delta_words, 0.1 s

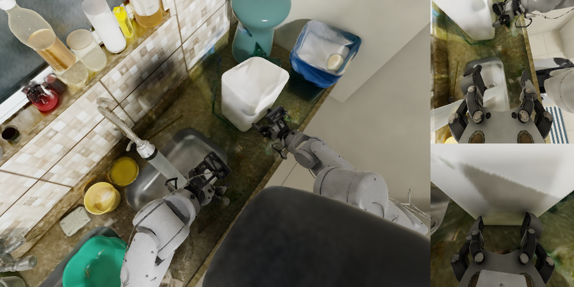R 188 810 400, -63 32 71, 74 0 67, 83. L 6 640 129, 48 65 59, 69 13 -71, 76. Camera 869, 0 94 34, 100 0 0

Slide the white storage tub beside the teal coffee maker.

R left 15 away 22 tipaway 0 open 1 L left 18 up 22 near 19 cw 1 tipleft 3 close 1
